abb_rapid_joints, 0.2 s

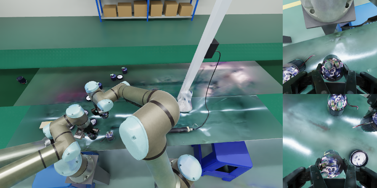R joints 135 -62 93 -121 -91 16, 357 234 87, 0 0 -100, -50 87 0, 56. L joints 44 -138 157 -110 -90 -35, 203 286 67, 0 0 -100, 18 98 0, 56. Camera -120 -63 926, 63 2 -77, 4 -100 1
T_ROB_R: MoveAbsJ [134.7,-62.4,93.0,-121.1,-90.7,15.7], vmax, fine, tool0;
T_ROB_R: g_MoveTo 55.7;
T_ROB_L: MoveAbsJ [44.4,-138.5,157.1,-109.7,-90.4,-34.9], vmax, fine, tool0;
T_ROB_L: g_MoveTo 55.8;

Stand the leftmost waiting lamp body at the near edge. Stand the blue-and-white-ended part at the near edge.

T_ROB_R: MoveAbsJ [133.6,-69.9,102.4,-123.0,-90.7,14.5], vmax, fine, tool0;
T_ROB_R: g_MoveTo 40.2;
T_ROB_L: g_MoveTo 39.7;
